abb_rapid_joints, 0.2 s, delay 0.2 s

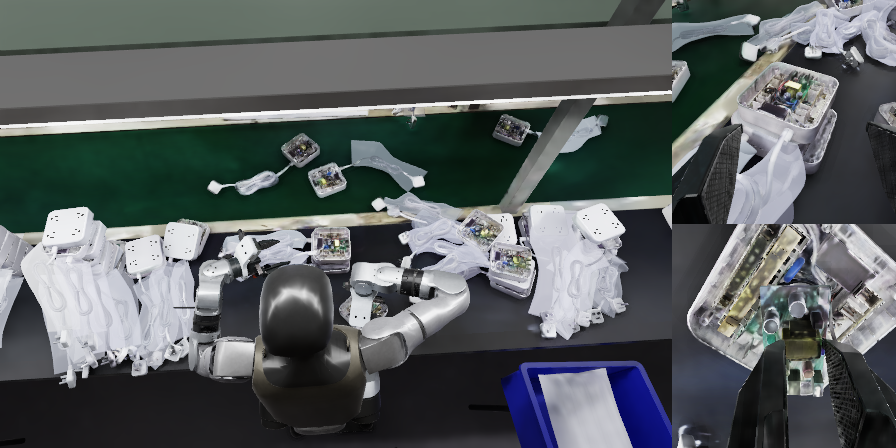R joints -59 -70 68 -37 -22 -6 79, 171 -133 59, -1 -2 -100, 23 97 -3, 17. L joints -20 33 10 -29 -20 46 -64, 277 66 173, 39 -88 -26, -91 -41 0, 60. Camera -167 -48 1075, 49 -3 -87, -7 -100 -1
T_ROB_R: MoveAbsJ [-58.7,-69.5,67.7,-36.9,-21.9,-6.1,78.7], vmax, fine, tool0;
T_ROB_R: g_MoveTo 17.2;
T_ROB_L: MoveAbsJ [-19.7,32.9,10.3,-28.9,-19.8,46.4,-63.9], vmax, fine, tool0;
T_ROB_L: g_MoveTo 60.2;

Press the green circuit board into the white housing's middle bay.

T_ROB_R: MoveAbsJ [-53.1,-68.7,65.2,-44.3,-20.3,30.0,79.9], vmax, fine, tool0;
T_ROB_R: g_MoveTo 0.0;
T_ROB_L: g_MoveTo 60.4;
